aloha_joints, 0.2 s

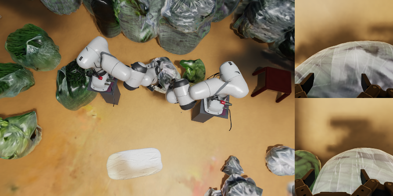R joints 121 94 -23 -103 -138 173 58, 138 -202 149, 49 8 -87, -31 95 -9, 88. L joints -112 97 39 -101 41 214 54, 154 9 181, 21 -22 -95, 53 84 -8, 88. Camera -595 -11 1901, 32 5 -95, 20 -98 2
[-1.955, 1.699, 0.679, -1.765, 0.708, 3.729, 0.951, 1.00, 2.111, 1.635, -0.406, -1.793, -2.408, 3.021, 1.020, 1.00]

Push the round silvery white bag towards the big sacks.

[-1.922, 1.716, 0.707, -1.754, 0.701, 3.714, 0.968, 1.00, 2.096, 1.627, -0.438, -1.801, -2.415, 2.983, 1.036, 1.00]
